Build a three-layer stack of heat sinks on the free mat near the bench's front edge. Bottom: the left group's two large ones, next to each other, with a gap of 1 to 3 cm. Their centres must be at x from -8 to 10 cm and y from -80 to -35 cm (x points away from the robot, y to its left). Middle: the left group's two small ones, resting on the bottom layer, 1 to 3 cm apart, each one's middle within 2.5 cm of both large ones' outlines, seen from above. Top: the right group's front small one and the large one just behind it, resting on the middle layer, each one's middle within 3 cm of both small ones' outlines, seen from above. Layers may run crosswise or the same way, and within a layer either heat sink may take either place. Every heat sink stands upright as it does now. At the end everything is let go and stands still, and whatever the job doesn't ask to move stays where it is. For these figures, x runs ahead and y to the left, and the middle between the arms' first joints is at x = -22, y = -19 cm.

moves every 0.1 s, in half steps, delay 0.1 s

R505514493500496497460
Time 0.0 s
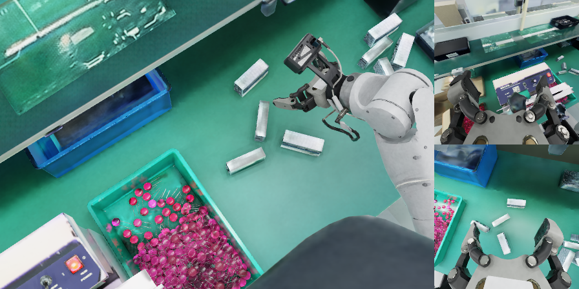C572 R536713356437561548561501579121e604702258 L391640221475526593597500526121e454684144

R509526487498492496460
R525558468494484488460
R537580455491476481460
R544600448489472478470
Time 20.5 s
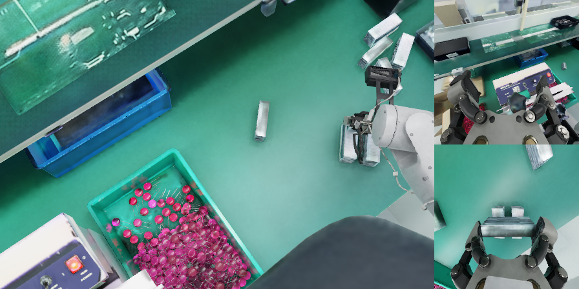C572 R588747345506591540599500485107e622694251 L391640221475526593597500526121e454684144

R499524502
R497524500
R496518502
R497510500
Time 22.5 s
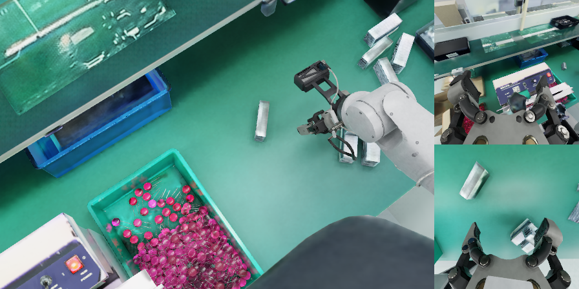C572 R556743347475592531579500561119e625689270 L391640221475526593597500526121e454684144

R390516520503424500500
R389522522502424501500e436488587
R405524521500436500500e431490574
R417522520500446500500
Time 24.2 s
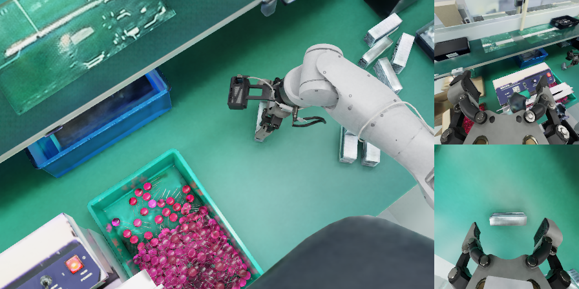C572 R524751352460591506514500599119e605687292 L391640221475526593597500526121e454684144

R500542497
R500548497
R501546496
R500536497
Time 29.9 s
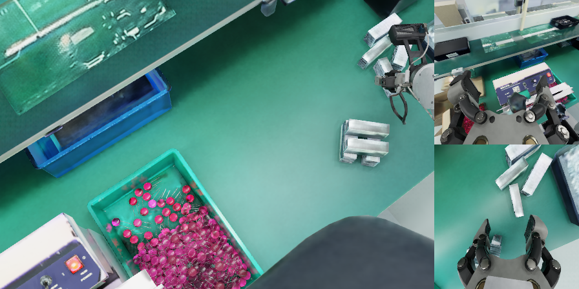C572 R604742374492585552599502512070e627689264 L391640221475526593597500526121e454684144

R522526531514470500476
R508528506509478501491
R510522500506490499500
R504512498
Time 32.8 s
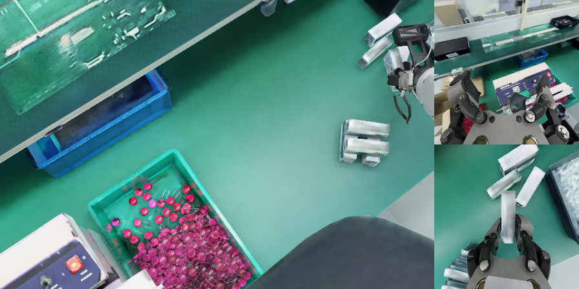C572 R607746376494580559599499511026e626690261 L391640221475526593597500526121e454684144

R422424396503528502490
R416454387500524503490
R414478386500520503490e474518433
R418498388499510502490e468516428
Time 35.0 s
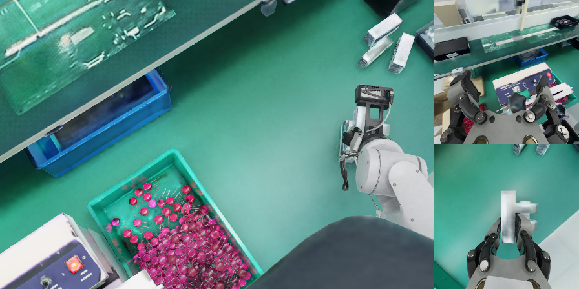C572 R580739337508579560599500487026e613697231 L391640221475526593597500526121e454684144

R501506498500502500514
R500504500500502500509
R500504500500500500506
hold
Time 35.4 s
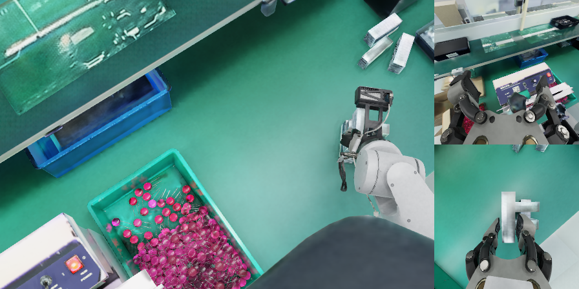C572 R580740337508579560599501485034e610697229 L391640221475526593597500526121e454684144

R501490498e486504495
R501478498e487504498
R504454508
R510442517
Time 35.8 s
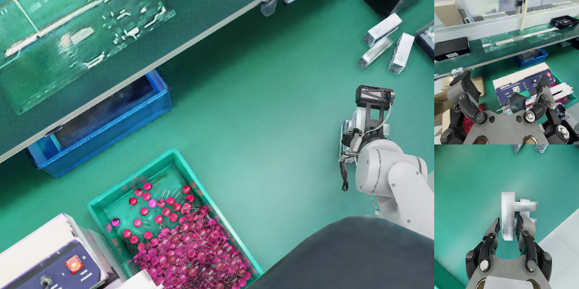C572 R580737336508580559599500486034e609698230 L391640221475526593597500526121e454684144

R532450555503500500515
R550466585503500500515
R570484608501504498510
R579492620
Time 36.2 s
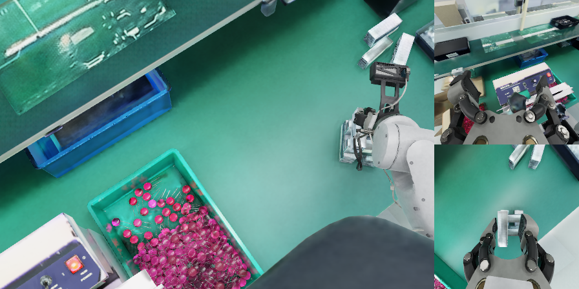C572 R586730347508580559599501486047e611699240 L391640221475526593597500526121e454684144

R583494625501508498500
R585492626503514500500
R580494625503514500500
R582498624501516498500e505474607
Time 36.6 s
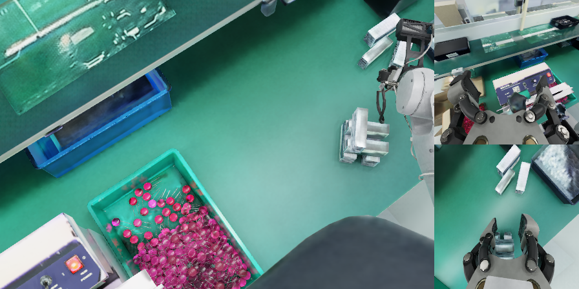C572 R602730370512580559598501480048e611699259 L391640221475526593597500526121e454684144

R577514616501516498500e500470600
R574526611501516498500
R549546576499514502500
R530554548499514502500
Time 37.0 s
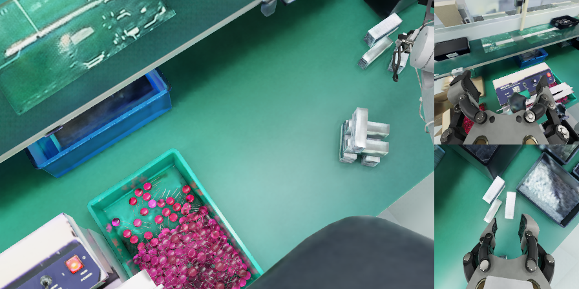C572 R616734392519579558595500470048e610694277 L391640221475526593597500526121e454684144

R511560520499512502500
R502558504500512500500
R497546498500508500500
R495534497
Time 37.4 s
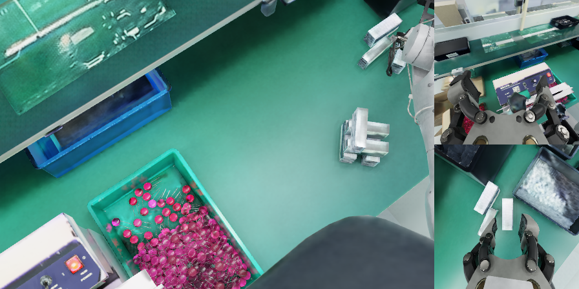C572 R619744397523579556592500462048e606694282 L391640221475526593597500526121e454684144

R500514500
R500506500
hold
hold
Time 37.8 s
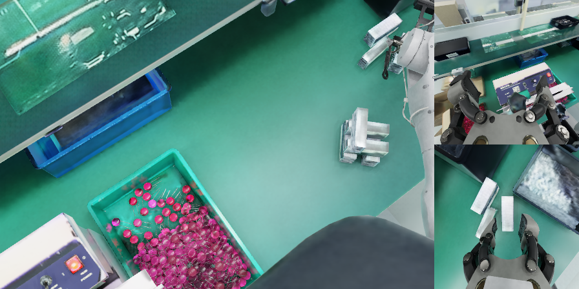C572 R619747396524579556592500461048e604694282 L391640221475526593597500526121e454684144

R499516502
R499532502
R497550498
R497558498
R497552498
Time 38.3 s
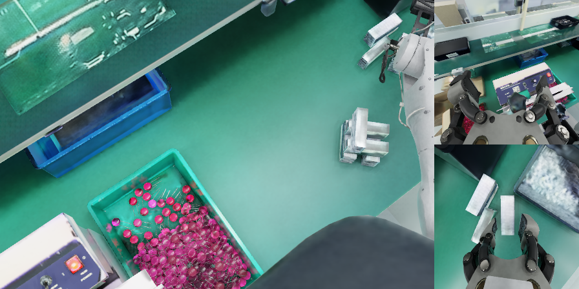C572 R619754397524579557592500461048e603694283 L391640221475526593597500526121e454684144

R497542498
R496526499
R497516498
R498506499497500500469
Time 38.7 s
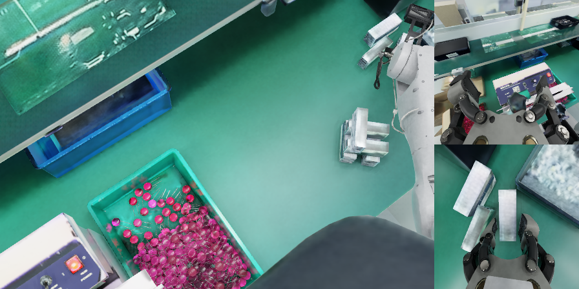C572 R619761397524579556592500461048e601694284 L391640221475526593597500526121e454684144

R500504500497500500469
R500500503500500500479
R502500501500500500483
R500488500500500500483
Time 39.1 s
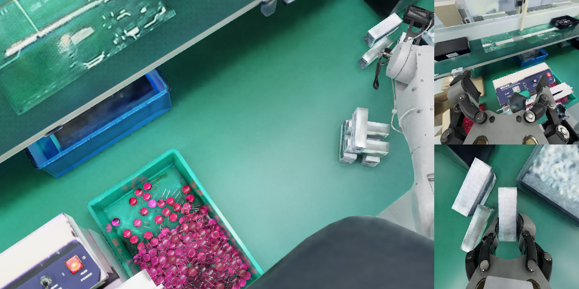C572 R618762397523580555592500461035e600694284 L391640221475526593597500526121e454684144

R500474500500498500483
R503446502501494498490
R506424502501490498490
R501406491503488500490
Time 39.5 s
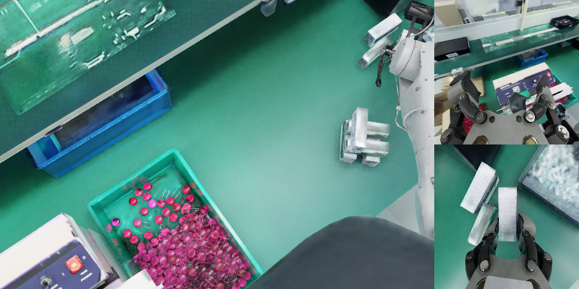C572 R617753396521581555594500465035e604694282 L391640221475526593597500526121e454684144

R498400479503486500490
R482410443504486498490
R469420412502486497490
R457452384501486498490
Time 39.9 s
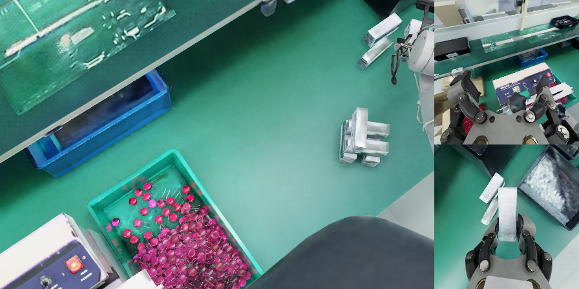C572 R615737388516580558596501472035e610695274 L391640221475526593597500526121e454684144

R456474376501486498490
R453496369500486500490
R452502371500486500490
R453508369498492499490
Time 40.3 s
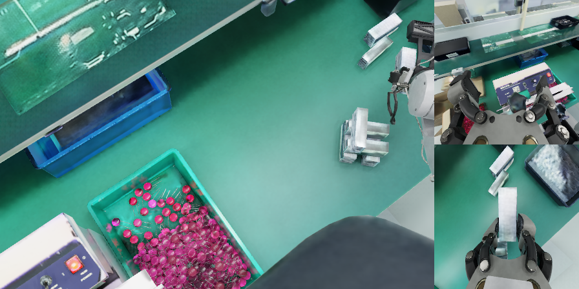C572 R605732365510580560598501483035e615698252 L391640221475526593597500526121e454684144

R453508369
R454510382
R459510392e498472398
R474508430e503476433
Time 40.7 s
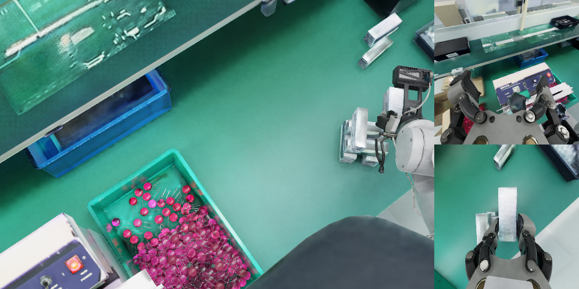C572 R596733341509580560599500485035e614696231 L391640221475526593597500526121e454684144

R484506460
R496500485
R499498494
hold
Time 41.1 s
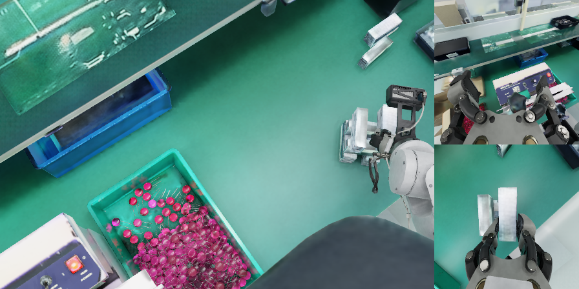C572 R593734334509580559599500485035e614694224 L391640221475526593597500526121e454684144

hold
R503508500
R503520500
R502532494
R500534493
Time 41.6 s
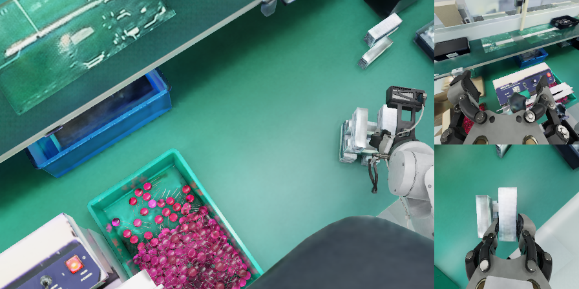C572 R593736334509579560599500485035e614694223 L391640221475526593597500526121e454684144

R501524496
R500514497
R501506498500500500514
R498504499500500500508
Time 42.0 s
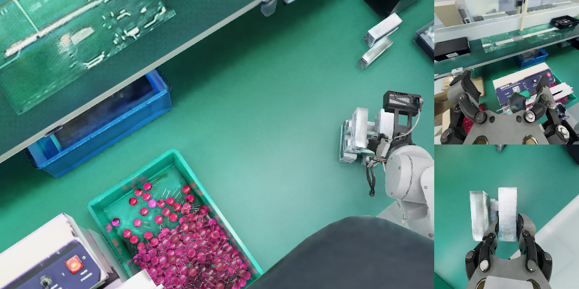C572 R593740334509580560599500485036e613693222 L391640221475526593597500526121e454684144

R501504498500500500505
R501502498
R501492498502500501500
R501480498
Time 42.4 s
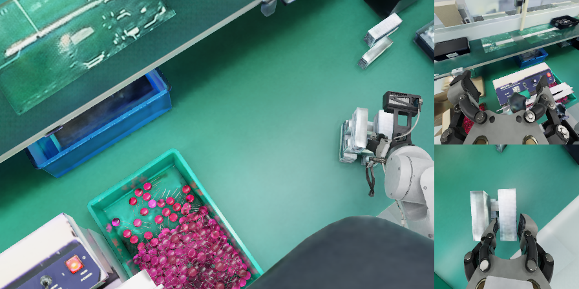C572 R593740334509580560599500485043e613693221 L391640221475526593597500526121e454684144

R500456500506500499500
R502438501511500498500
R502430501514500498540
R503432500511500498540
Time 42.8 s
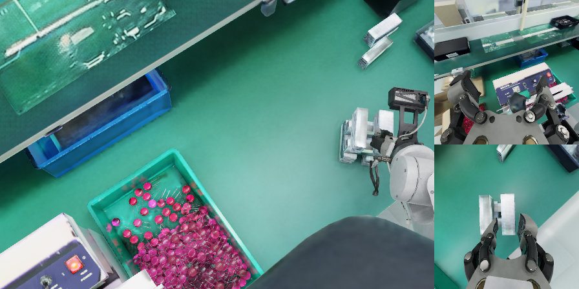C572 R593731334509576564599500485048e614692220 L391640221475526593597500526121e454684144

R500448500508500499540
R502462501506500499540
R500482500503500500535
R502492501501500498521
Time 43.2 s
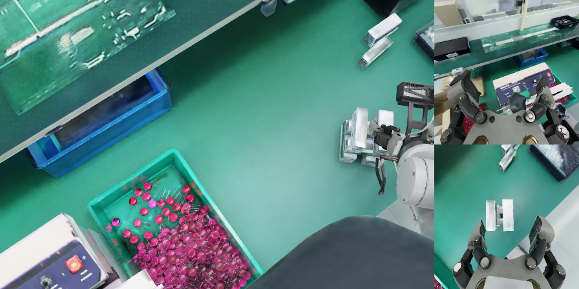C572 R593722333510573567599501485105e615691219 L391640221475526593597500526121e454684144

R502498501501500498508
hold
hold
hold
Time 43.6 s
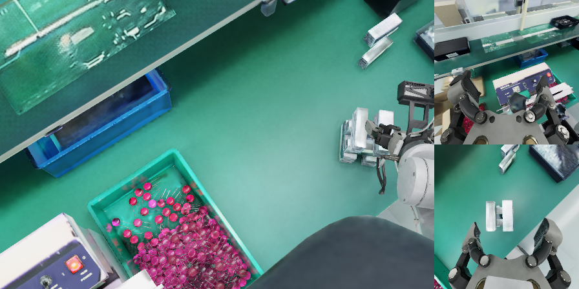C572 R593721334510573568599500485119e615691219 L391640221475526593597500526121e454684144

hold
hold
hold
hold
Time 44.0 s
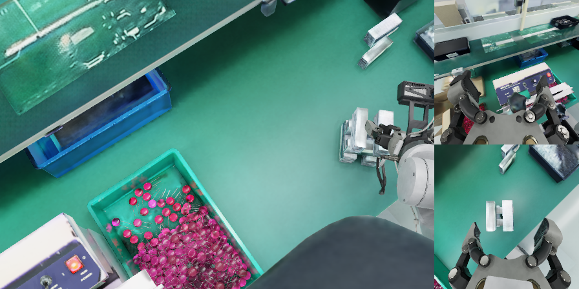C572 R593721334510573568599500485119e615691219 L391640221475526593597500526121e454684144

hold
hold
hold
hold
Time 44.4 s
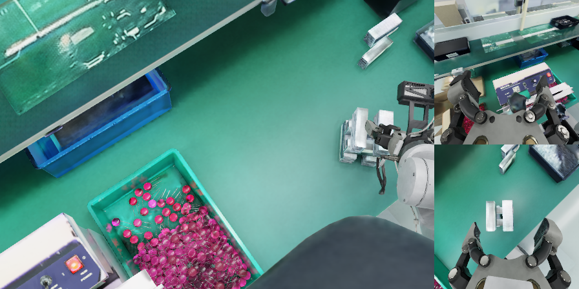C572 R593721334510573568599500485119e615691219 L391640221475526593597500526121e454684144

hold
hold
hold
hold
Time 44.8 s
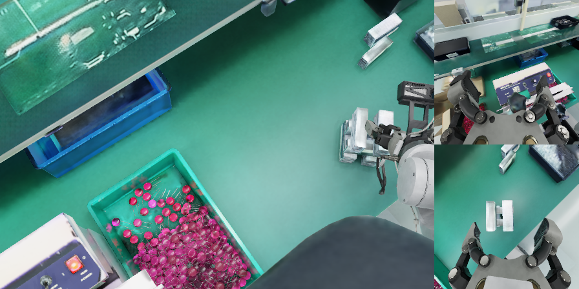C572 R593721334510573568599500485119e615691219 L391640221475526593597500526121e454684144

done
